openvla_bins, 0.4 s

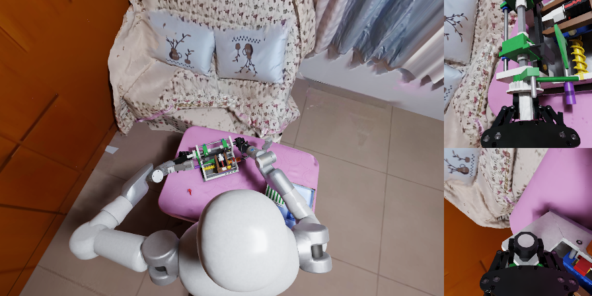R 87 -29 1220, -44 -33 84, 20 87 45, 32. L -170 42 1199, 59 -34 74, 23 94 25, 19. Camera 1262, -2 -37 -93

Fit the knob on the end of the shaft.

128 128 128 128 129 128 160 128 128 128 128 128 128 0
